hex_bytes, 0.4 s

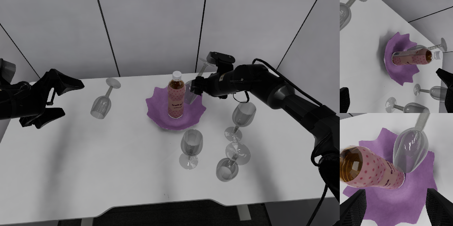R 108 508 447, -36 78 51, 93 36 11, 62. L -247 384 310, 48 63 61, 66 -72 22, 99. Camera 702, 0 82 57, 100 0 0

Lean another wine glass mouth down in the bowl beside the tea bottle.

3D16225277DD73A48813280080080080080080000B
